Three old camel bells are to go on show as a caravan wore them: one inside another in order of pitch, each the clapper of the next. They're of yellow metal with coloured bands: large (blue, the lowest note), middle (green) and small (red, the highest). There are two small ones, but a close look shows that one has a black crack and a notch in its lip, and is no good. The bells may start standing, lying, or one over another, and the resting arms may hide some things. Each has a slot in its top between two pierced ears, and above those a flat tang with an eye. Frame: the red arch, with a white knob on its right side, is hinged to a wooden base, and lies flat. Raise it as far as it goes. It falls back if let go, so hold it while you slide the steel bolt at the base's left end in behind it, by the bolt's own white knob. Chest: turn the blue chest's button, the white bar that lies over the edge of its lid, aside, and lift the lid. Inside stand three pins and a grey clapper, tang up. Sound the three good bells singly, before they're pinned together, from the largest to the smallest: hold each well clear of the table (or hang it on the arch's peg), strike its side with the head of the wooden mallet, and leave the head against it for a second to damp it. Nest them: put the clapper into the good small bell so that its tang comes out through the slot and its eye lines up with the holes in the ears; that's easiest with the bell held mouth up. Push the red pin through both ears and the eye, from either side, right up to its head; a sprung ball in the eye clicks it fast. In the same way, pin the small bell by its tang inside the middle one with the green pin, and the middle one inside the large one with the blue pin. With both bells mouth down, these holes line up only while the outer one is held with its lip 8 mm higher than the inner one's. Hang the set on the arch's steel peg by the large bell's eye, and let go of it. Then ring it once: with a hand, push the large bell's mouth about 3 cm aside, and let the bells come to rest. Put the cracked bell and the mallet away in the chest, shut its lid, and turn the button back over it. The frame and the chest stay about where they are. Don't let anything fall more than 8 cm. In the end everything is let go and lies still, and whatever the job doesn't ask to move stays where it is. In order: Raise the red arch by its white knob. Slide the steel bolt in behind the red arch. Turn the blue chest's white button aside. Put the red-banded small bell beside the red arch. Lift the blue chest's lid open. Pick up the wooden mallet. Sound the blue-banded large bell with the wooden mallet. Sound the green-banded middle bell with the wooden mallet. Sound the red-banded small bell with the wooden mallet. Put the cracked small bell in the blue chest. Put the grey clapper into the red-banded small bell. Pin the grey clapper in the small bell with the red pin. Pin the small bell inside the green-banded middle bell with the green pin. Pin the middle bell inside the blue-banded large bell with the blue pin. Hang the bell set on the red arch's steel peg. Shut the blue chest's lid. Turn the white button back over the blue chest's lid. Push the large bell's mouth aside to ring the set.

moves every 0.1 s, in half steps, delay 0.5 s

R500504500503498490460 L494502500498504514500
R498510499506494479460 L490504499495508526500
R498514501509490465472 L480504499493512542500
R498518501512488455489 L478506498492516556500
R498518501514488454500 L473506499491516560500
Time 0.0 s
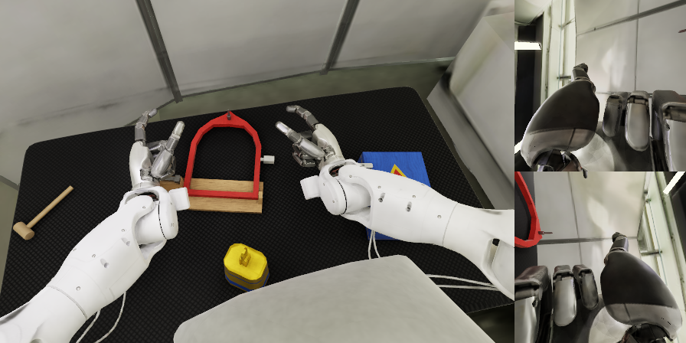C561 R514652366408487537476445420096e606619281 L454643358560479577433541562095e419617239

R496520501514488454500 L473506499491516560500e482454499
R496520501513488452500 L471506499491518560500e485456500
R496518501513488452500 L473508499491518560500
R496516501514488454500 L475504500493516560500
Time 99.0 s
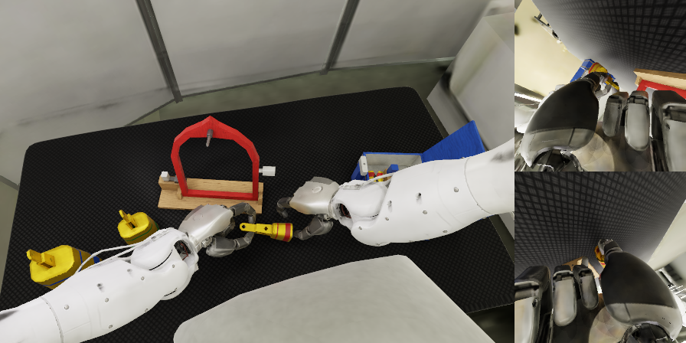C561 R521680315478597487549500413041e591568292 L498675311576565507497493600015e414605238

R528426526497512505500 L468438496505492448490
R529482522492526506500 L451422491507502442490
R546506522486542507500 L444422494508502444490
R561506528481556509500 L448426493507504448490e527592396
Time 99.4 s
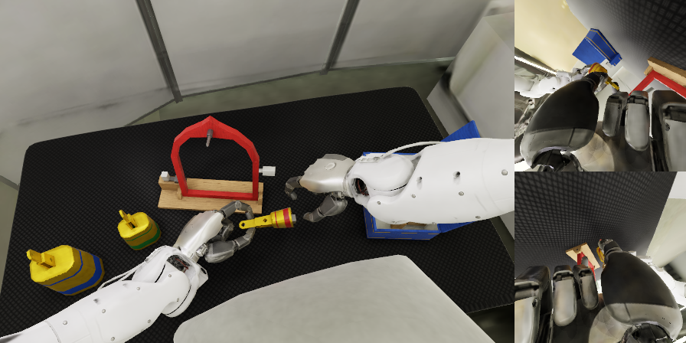C561 R527660321478597487549500413041e600556285 L497667310591533523476497597015e412613230

R567514528481560508500 L444426492506504446490e550598397
R566520524484560504500 L442420491506502444490e564588413
R569526520487562501500 L441420489506502439490e567574433
R570530518490564499500 L445420490506504439490
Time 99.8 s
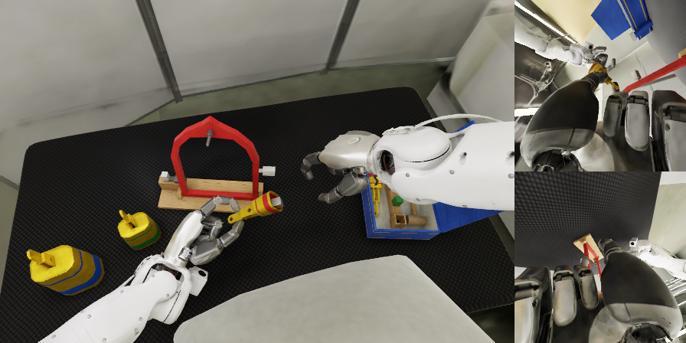C561 R534651326471595486532496405041e609552278 L489651310596493526474503597015e414622220

R568534518493562496500 L449418491507504442490
R568538516493562494500 L448416493509504442490e543530484
R567538513494562492500e472494520 L462440494507504458490
R563536510494562490500e455488530 L478462496503502474490
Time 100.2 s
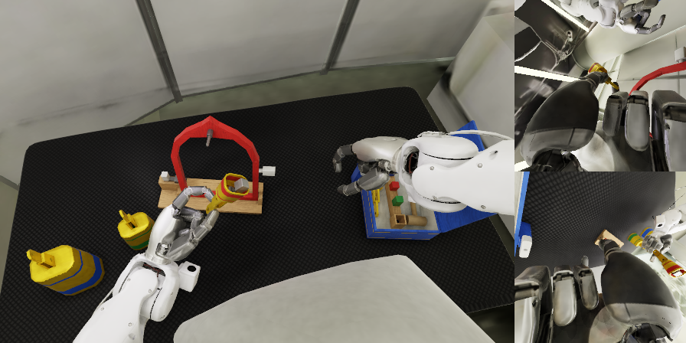C561 R548655332462592490486484402041e616556275 L477635308586453522479508597015e423638204

R562534514498562485500 L490482499501500488490e532518490
R560534514500562485500 L498496499e538522489
R556528515502560484500
R553524518503558482500e401496540
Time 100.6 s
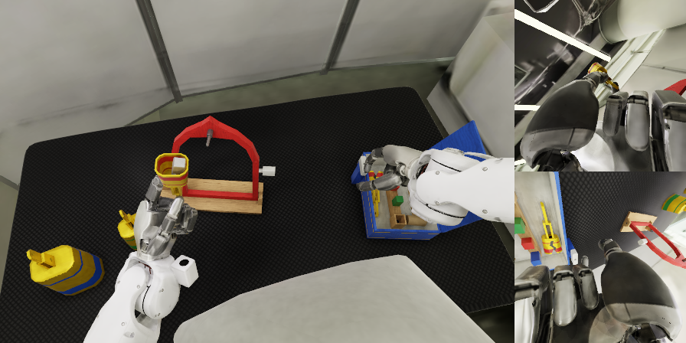C561 R563663336464593503441480422041e616558276 L466619307561423516486510599015e432646199

R546518520505556483500 Le533516494
R542512521506554483500 Le544520491
R529508514503540488500
R516504508502522492500
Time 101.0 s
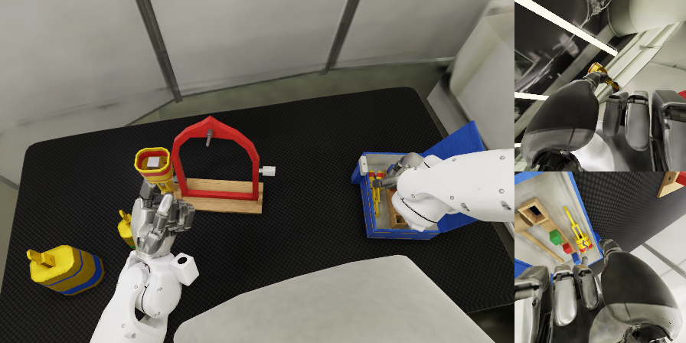C561 R577670340479596517410487459041e602557284 L465617307557419516487510599015e438649197

R507500504501510496500 Le533514494
Le533514494
hold
hold
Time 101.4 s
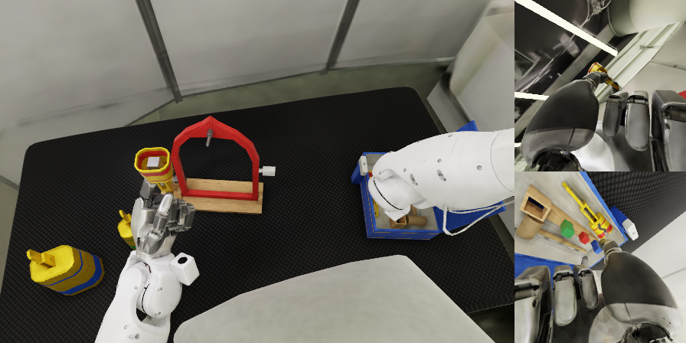C561 R586673344497597525400498496041e586558290 L465617306557419516487510599015e442651197

hold
hold
hold
hold
